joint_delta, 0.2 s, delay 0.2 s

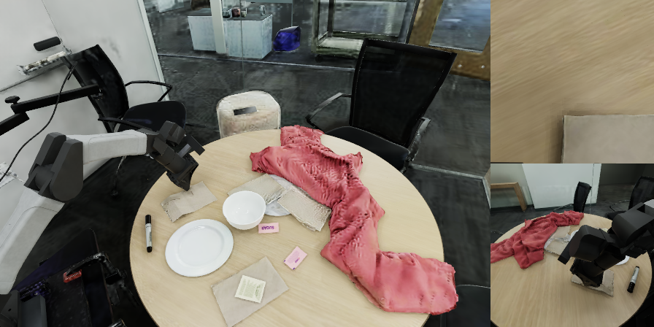R joints 26 151 125 -38 11 23, 514 237 22, 46 2 -89, 2 -100 -2, 7. Camera 345 -495 689, 38 68 -63, 84 -54 -8

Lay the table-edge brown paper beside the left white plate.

R503499508493515505517
